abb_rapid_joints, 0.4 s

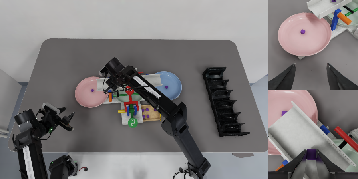R joints 43 139 137 -58 -7 -7, 416 117 128, 28 39 -88, 79 -61 -2, 15. L joints 30 49 40 -48 44 47, 240 303 172, 67 -37 -65, -49 -87 -1, 44. Camera 16 7 896, 43 -1 -90, 1 -100 1
T_ROB_R: MoveAbsJ [43.0,138.8,136.8,-57.6,-6.6,-7.0], vmax, fine, tool0;
T_ROB_R: g_MoveTo 14.7;
T_ROB_L: MoveAbsJ [30.3,49.0,40.3,-47.9,43.5,46.9], vmax, fine, tool0;
T_ROB_L: g_MoveTo 44.0;

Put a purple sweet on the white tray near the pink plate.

T_ROB_R: MoveAbsJ [43.1,138.2,133.3,-53.3,-5.3,-6.4], vmax, fine, tool0;
T_ROB_R: g_MoveTo 26.5;
T_ROB_L: g_MoveTo 44.1;
